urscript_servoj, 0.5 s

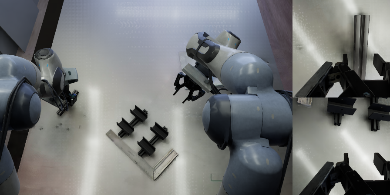R joints -4 28 3 -105 29 111 16, 555 -191 118, -30 48 -82, 58 78 24, 49. L joints -2 26 6 -124 -5 150 32, 559 334 20, -1 1 -100, 41 91 0, 50. Camera -59 -81 1105, 52 3 -85, 6 -100 0
servoj([-0.0673, 0.4810, 0.0489, -1.8371, 0.5012, 1.9287, 0.2808]) # right
rq_move(113) # right
servoj([-0.0394, 0.4599, 0.1060, -2.1674, -0.0936, 2.6263, 0.5667]) # left
rq_move(110) # left

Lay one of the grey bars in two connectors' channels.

servoj([-0.1531, 0.4006, -0.0562, -1.9206, 0.3272, 2.1605, 0.0090]) # right
rq_move(111) # right
servoj([-0.0369, 0.4651, 0.1023, -2.1674, -0.1090, 2.6368, 0.5667]) # left
rq_move(111) # left
